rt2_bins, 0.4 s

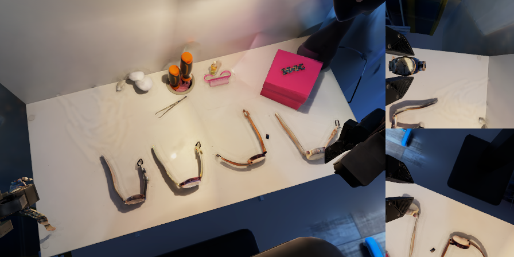R 224 -310 89, -4 10 -99, 93 38 0, 22. L 302 275 186, 37 2 -93, 5 -100 0, 33. Camera 163 13 698, 33 -9 -94, -27 -96 0

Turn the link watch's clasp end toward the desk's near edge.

0 128 128 128 128 128 128 200 97 126 135 127 125 127 204
